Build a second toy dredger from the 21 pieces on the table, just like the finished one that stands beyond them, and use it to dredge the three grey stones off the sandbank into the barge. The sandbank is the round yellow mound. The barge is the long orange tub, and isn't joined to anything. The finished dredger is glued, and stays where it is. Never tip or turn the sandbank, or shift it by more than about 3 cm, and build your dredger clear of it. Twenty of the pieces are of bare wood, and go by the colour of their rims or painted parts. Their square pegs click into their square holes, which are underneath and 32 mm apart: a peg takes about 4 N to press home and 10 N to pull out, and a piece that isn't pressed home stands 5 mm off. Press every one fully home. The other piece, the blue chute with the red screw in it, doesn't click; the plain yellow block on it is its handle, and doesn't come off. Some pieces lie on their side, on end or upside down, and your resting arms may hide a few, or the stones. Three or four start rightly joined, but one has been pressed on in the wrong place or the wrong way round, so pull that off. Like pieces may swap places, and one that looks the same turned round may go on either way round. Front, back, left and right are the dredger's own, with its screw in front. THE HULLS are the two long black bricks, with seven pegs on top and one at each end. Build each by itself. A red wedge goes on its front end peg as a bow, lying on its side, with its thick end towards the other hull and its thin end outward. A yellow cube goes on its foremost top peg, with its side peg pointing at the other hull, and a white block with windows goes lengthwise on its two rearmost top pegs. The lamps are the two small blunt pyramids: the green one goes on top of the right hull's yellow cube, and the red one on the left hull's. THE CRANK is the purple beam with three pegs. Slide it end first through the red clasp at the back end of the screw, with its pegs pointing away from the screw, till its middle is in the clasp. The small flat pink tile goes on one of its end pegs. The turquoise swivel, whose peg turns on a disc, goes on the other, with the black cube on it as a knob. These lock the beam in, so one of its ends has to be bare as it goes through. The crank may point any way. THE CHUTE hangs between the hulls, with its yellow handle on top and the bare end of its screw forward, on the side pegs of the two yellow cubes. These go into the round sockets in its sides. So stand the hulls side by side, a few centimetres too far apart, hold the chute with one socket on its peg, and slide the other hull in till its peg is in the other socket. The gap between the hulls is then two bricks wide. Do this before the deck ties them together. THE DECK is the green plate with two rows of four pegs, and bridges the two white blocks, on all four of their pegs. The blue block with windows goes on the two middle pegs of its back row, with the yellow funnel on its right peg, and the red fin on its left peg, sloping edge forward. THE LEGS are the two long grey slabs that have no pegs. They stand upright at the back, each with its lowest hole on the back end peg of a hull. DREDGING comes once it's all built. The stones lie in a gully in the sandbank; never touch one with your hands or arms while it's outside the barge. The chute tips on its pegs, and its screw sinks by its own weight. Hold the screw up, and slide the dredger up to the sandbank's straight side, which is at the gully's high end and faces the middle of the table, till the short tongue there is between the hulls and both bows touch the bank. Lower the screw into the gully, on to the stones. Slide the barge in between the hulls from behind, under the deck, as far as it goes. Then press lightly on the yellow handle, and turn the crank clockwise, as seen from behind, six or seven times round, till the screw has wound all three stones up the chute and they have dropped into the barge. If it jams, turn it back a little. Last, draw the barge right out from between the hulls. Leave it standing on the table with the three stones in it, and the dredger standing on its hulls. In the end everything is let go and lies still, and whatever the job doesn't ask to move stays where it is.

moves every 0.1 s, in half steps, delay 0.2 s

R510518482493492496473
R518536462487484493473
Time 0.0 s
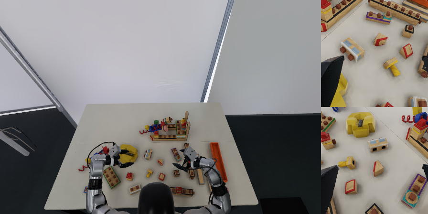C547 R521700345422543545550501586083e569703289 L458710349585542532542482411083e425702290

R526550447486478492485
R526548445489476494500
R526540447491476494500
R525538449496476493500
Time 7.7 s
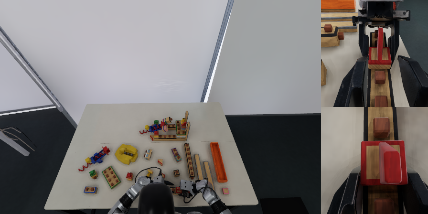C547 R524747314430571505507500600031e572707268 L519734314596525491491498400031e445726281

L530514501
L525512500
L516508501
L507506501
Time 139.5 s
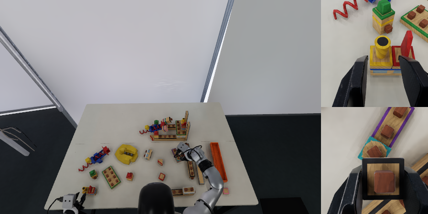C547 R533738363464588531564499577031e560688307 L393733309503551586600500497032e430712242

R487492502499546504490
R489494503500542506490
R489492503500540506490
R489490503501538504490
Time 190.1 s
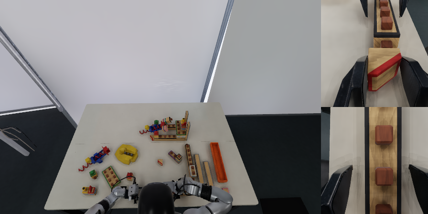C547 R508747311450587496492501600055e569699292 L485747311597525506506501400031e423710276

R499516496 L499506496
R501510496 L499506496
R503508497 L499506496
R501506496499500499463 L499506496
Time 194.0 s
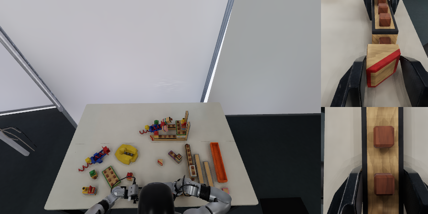C547 R507750311450587496492500600031e568701292 L484748310596526505505500400033e423710276

R503504497 L497500503500498500488
R501504496 L499500501500498500488
R501504496 L496480496504504501490
R501504496 L491462489510508501490
R501504496 L497458463510510496490
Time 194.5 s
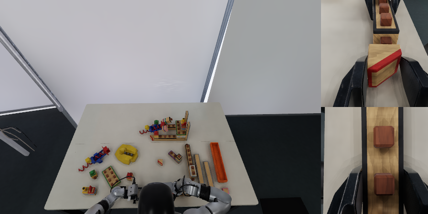C547 R507750311450587496492500600031e568701292 L483747310596527505505500400031e422709275

R501504496 L505466449511506489490
R501504496 L509474448510506487490
R503504497 L511498466501500496490
R503504497 L513516482493496504490
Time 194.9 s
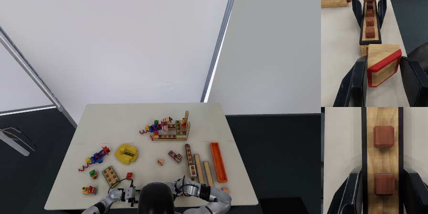C547 R507750311450587496492500600031e568701292 L482742306597525504503504400031e420705273

R501504496 L514528486487494507490
R503504497 L513530484486496509490
R503504497 L508526486490498504490
R501504496 L506524489
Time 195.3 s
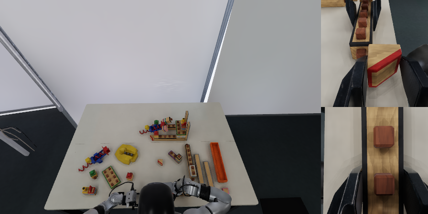C547 R507750311450587496492500600031e568701292 L484743302597525506506502400031e419705271

R503504497 L503520491
R503504497 L501518490
R501504496 L501518490
R501504496 L504518490
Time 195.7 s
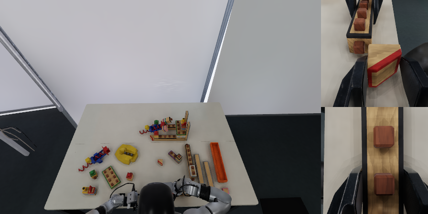C547 R507750311450587496492500600031e568701292 L484746302596526507508499400031e420706270

R503504497 L501516490
R503504497 L501512490
R501504496 L501510490
R501504496 L501510490
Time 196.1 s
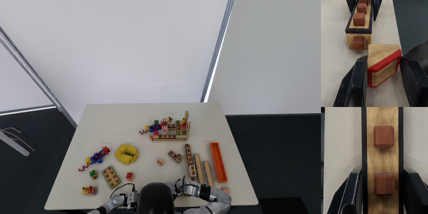C547 R507750311450587496492500600031e568701292 L484748302596525507508500400031e421708270

R503504497 L503508489
R503504497 L501510490
R501504496 L501508490
R503504497 L501508490
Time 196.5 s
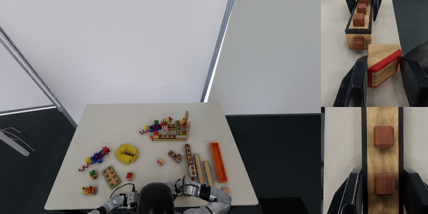C547 R507750311450587496492500600031e568701292 L484748302597525507508500400031e421708270

R503504497 L501508490
R501504496 L501506493
R503504497 L501506493
R503504497 L501506493
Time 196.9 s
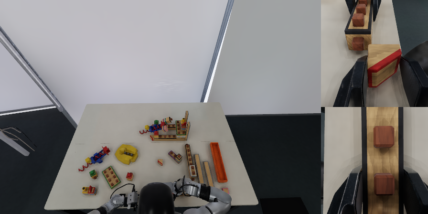C547 R507750311450587496492500600031e568701292 L484748302597525507507501400031e421708270

R501504496 L500506494
R501504496 L500506494
R503504497 L500506494
R501504496 L500506494
R501504496 L500504494
R503504497 L500504494
R503504497 L500504494
R501504496 L500504494
R501506496 L500504494
R503510497 L500504494
R501510496 L500498497
R503508497 L499492501500500500490
R501508496 L499492516
R501508496 L497494528503498500490
R501508496 L497496540
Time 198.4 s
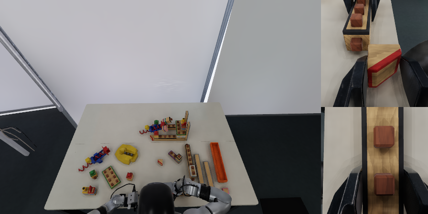C547 R507750311450587497492499600031e568701292 L485748301596526506506500400031e421708271

R501508496 L498496548503492500490
R501508496 L500498545503490500490
R501508496 L505500538503490500490
R501508496 L504500530503490500490
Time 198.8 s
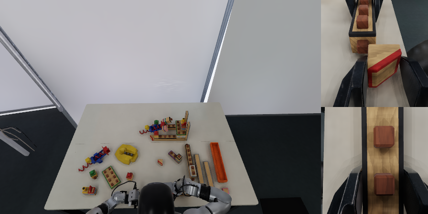C547 R507750311450587497492499600031e568701292 L486748304597526503503500400031e422709273

R501508496 L504500524504492501490
R501506496 L504498518503494500490
R499506496497500500490 L506494517504494499490
R497506494 L506494520504494499490
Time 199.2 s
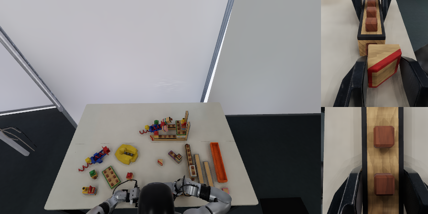C547 R507750311450587497492499600031e568701292 L487748306597525505505500400031e423710274

R497506494 L507492521503494497490
R496504493 L506490520503496497490
R497506494 L507488518503494497490
R497506494 L507488515503494497490
R497506494 L507488513503494497490
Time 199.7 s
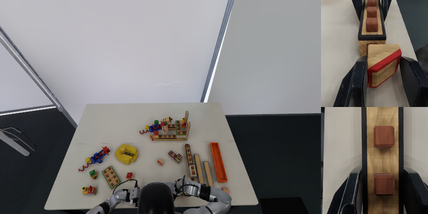C547 R507750311450587496492499600031e568701292 L487748307597525504504501400031e423710274

R497506494 L507490510504494496490
R496506493 L507494510504494496490
R497504494 L507496513504496496490
R497506494 L506498514504496496490
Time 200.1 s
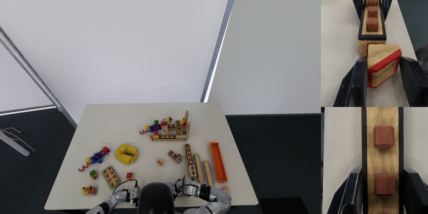C547 R507750311450587496492499600031e568701292 L487748307596526505505500400031e422709274

R497506494 L504498516
R496506493 L506496520
R497506494 L504494521
R497504494 L504492521
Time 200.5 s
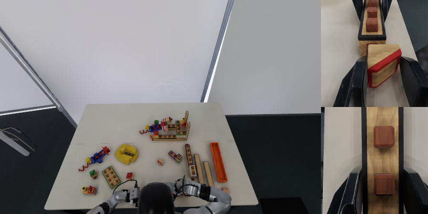C547 R507750311450587496492499600031e568701292 L487748307597525505505501400031e423710274

R497504494 L506492520501494499490
R494504494496498501490 L507492515501494499490
R496506493 L507494515503494497490
R496506493 L507492515503494497490
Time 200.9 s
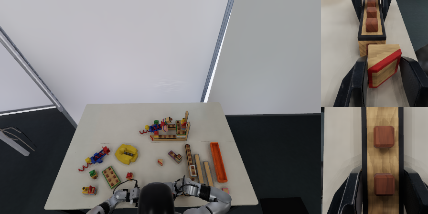C547 R507750311450587496492499600031e568701292 L487748307597525504504501400031e423710274

R496504493 L507492515503494497490
R496504493 L507492515503494497490
R496504493 L507492515503494497490
R496504493 L507492515503494497490
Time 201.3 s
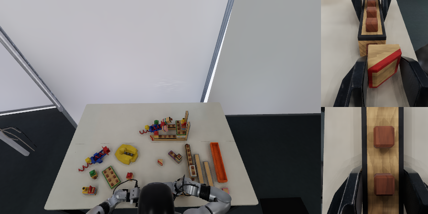C547 R507750311450587496491500600031e568701292 L487748307597526505505501400031e423710274

R496504493 L507492515503494497490
R496504493 L507492515504494496490
R496504493 L507492515504494496490
R496504493 L507492515504494496490
R496506493 L504494516503494497490
R496504493 L504494516503494497490
R496504493 L507494515503494497490
R499506496497502500490 L507494515503494497490
R503508497 L507494515503494497490
R501508496 L500492508501498499490
R501508496 L494492503
R501508496 L493492501500500500490
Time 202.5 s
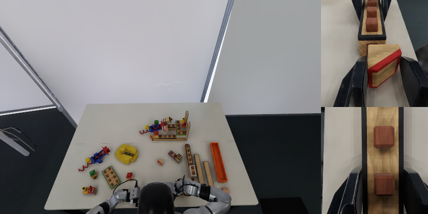C547 R507750311450587496491500600031e568701292 L487748307597526505505501400031e422710274

R501508496 L493492507
R501508496 L493494516501498499490
R501508496 L493494521
R501508496 L496496524500494497490
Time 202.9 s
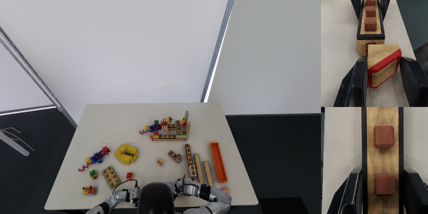C547 R507750312450586496491500600031e568700292 L487748306596526504504500400031e422709274

R501508496 L497498525501492499490
R501508496 L496498524501490499490
R501508496 L496498521503492500490
R501508496 L496496521503492500490
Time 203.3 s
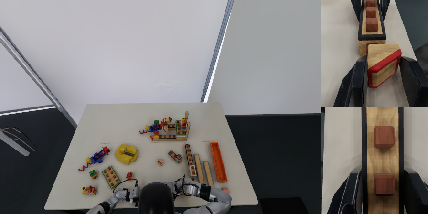C547 R507750312450586496491500600031e568700292 L487748307597525502503499400031e423710275

R501508496 L496496521503492500490
R501508496 L496496521503492500490
R501508496 L495496520503492500490
R501508496 L496496521503492500490
R501508496 L496496521503492500490
R501508496 L495498520503492500490
R501508496 L496496521503492500490
R501508496 L496496521503492500490
R501508496 L496496521503492500490
R501508496 L496496521503492500490
R501508496 L496496521503492500490
R501508496 L496496521503492500490
R501508496 L492488520503492500490
R501508496 L489480520503492500490
R501508496 L492482520503492500490
R501508496 L493482518504494499490
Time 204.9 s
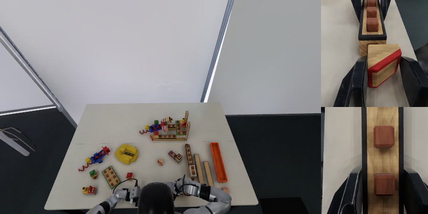C547 R507750312450586496491500600031e568700292 L487748307597526503503498400031e423710275

R501508496 L497484517504496496490
R501508496 L497484517506496494490
R501508496 L497484520507494496490
R501508496 L497484520507494496490
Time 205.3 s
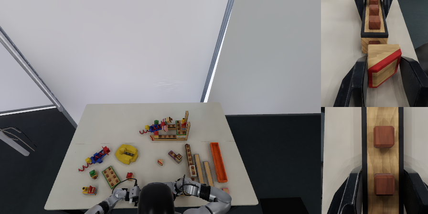C547 R507750312450586496491500600031e568700292 L486748307596527504505497400031e422709275

R501508496 L499484516506496497490
R501508496 L500486508504498496490
R501508496 L501492504
R501508496 L500496503
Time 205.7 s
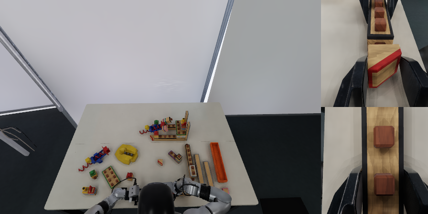C547 R507750312450586496491500600031e568700292 L485747309596527506506498400031e422709275

R501508496
R501508496
R501508496
R501508496
R501508496
R501508496 L503506500
R501508496 L506512500
R501508496 L504512499
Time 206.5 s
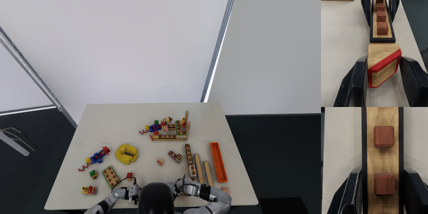C547 R507750312450586496491500600031e568700292 L485746310597525507507500400031e422709275

R501508496 L504510496
R500506494 L506506494
R500506494 L510502496
R497506494 L510502493500504500490
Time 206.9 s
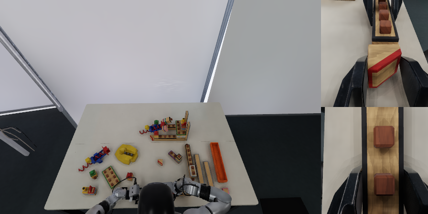C547 R507750312450586496491500600031e568700292 L486747310597524508508499400031e423710275

R496506493497500500490 L511500491
R496506493 L507504493
R497506494 L506506491
R497506494 L506508491
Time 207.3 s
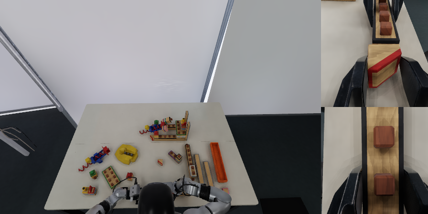C547 R507750312450587496491500600031e568701292 L487747310597524508508500400031e423710275

R497506494 L506508491
R497504494 L507502493
R497504494 L508498494501504499490
R496506493 L510498493
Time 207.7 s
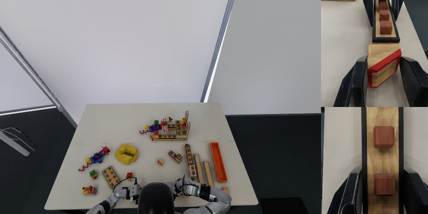C547 R507750312450587496491500600031e568701292 L487747310597524508508500400031e423710275

R497506494 L508498494
R497506494 L508498494
R497506494 L508498494
R497506494 L510498493
R497506494 L510498493
R497506494 L508498494
R497506494 L508498494
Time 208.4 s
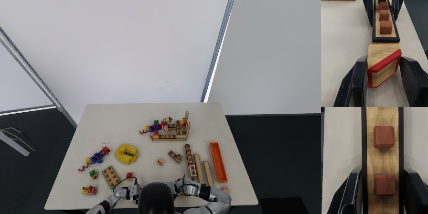C547 R507750312450587496491500600031e568701292 L487747310597524508508500400031e423710275

R496504493 L508498494
R496504493 L508498494
R497506494 L508498494
R497506494 L508498494
R497506494 L508498494
R497506494 L507498496
R497506494 L504500496
R497506494 L506502494
R497504494 L504504493
R496504493 L506504491
R496506493 L504504490
R497506494 L506506489
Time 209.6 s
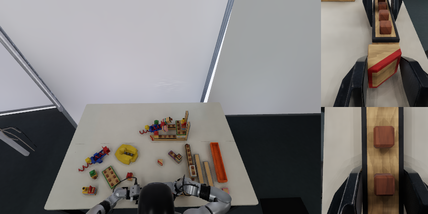C547 R507750312450587496491500600031e568701292 L487747310597524507507501400031e423711275

R497506494 L506506489
R497506494 L506506489
R497506494 L506506489
R497506494 L506506489
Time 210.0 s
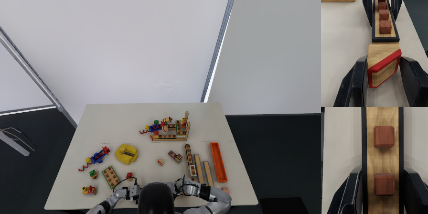C547 R507750312450587496491500600031e568701292 L487747310597524508508502400031e423711275

R497506494 L504506490
R497504494 L506504491
R497504494 L504502493
R497506494 L504502493
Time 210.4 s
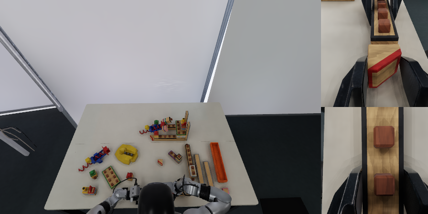C547 R507750312450587496491500600031e568701292 L487748310597524508508502400031e423711275

R497506494 L504502493
R497506494 L504502493
R497506494
R497506494
R497506494
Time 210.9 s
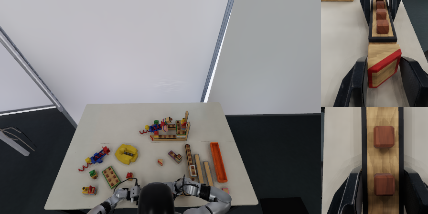C547 R507750311450587496491500600031e568701292 L488748309597523507507501400031e424711275

R497506494
R497504494
R497504494
R501510493496502499490 L510498499
R506512491496502496490 L521496501500502497490
R497508489497500500490 L525492500501504496490
R489506486496498504490 L524490498501504493490
R480502483496496507490 L524484496501504490490
R474498480494494509490 L527480496504504487490
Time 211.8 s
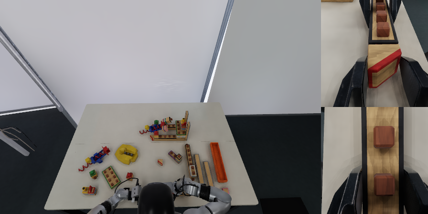C547 R507750311450587496491499600031e568700292 L489748310597523507507501400031e424712275

R476498482494494509490 L525480497503504489490
R477498483494494509490 L524482496503504489490
R490502487496498504490 L517488497501504493490
R496506490496500501490 L510492499501502496490
